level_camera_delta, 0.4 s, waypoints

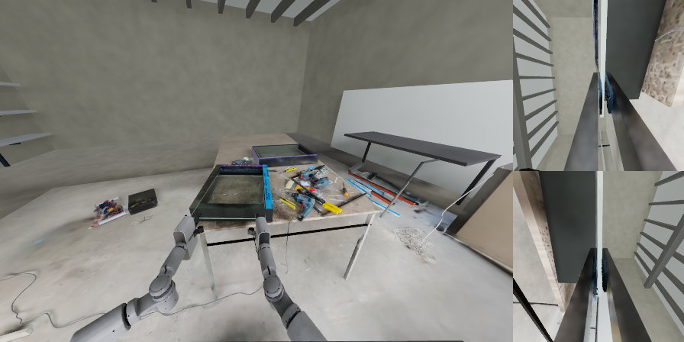R 5 538 556, -15 5 99, 0 -100 5, 4. L -296 537 559, 1 7 100, 0 100 -7, 4. Base. Camera 649, 0 44 90, 100 0 0

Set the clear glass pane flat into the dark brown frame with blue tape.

R499498523496500500496 L499498523496500500496 B500500499
